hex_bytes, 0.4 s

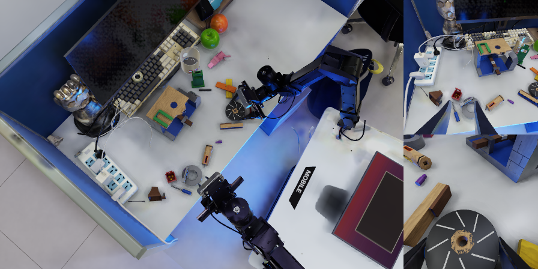R 139 1316 470, -78 50 -37, -42 1 91, 76. L 7 1042 145, -61 45 65, 73 0 68, 26. Camera 1332, 0 96 27, 100 0 0

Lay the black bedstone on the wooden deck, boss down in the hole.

8567F87D18008008004B2800800800800800800B26
